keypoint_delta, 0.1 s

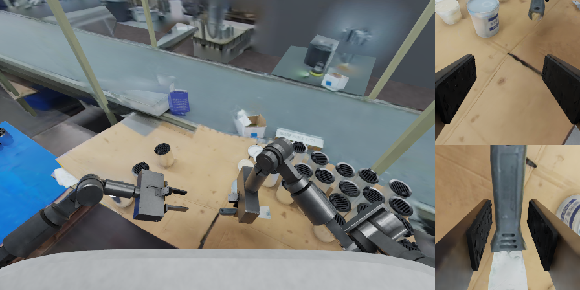R 73 749 336, -18 98 1, 2 -1 100, 31. L -129 721 361, 78 61 13, 16 1 -99, 59. Base. Head 0 48. Camera 875, 0 75 66, 100 0 0

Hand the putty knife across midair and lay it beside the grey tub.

R490491502501500520500500480 L553489498490505483506506475 B500500501 E500500
